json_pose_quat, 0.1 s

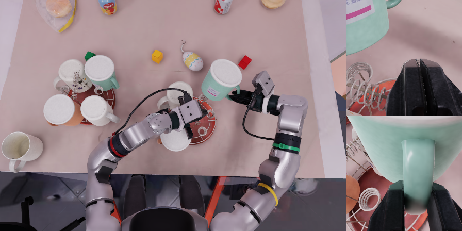R 378 -214 180, 41 76 -50, 74 -60 -32, 15. L 324 -121 171, 31 -86 -41, -95 -32 -2, 2. Camera 137 -5 853, 26 -3 -97, -2 -100 2
{"right": {"position": [0.378, -0.214, 0.180], "rotation": [0.333, -0.813, -0.300, -0.373], "gripper": 0.015}, "left": {"position": [0.324, -0.121, 0.171], "rotation": [0.309, 0.679, -0.492, 0.449], "gripper": 0.002}}

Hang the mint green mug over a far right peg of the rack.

{"right": {"position": [0.378, -0.209, 0.173], "rotation": [0.341, -0.808, -0.303, -0.374], "gripper": 0.000}, "left": {"position": [0.328, -0.115, 0.165], "rotation": [0.303, 0.693, -0.487, 0.436]}}
